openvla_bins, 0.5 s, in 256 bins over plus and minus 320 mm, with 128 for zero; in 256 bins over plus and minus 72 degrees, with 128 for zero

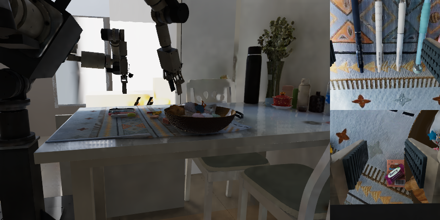R 47 -86 906, 22 78 59, 61 37 -71, 36. L -225 -94 1184, 0 99 17, 23 16 -96, 75. Camera 214, 0 -99 -17

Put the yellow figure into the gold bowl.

104 115 181 156 113 116 121 128 128 128 128 128 128 252
